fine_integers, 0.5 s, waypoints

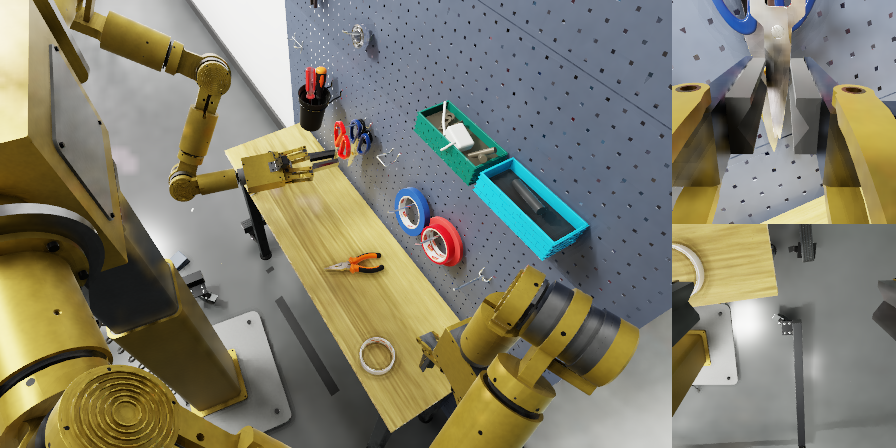R 424 -463 238, -1 -1 -100, 1 -100 1, 91. L 478 161 184, 100 -9 -4, -9 -94 -31, 14. Camera 198 -560 984, 22 54 -82, 93 -38 0
42414,-46341,23777,31349,94,-108,9094,47768,16095,18445,-21074,4359,-20631,1357

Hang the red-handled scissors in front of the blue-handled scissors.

42414,-46342,23776,31356,102,-113,9033,49695,16811,17170,-21038,4357,-20702,0
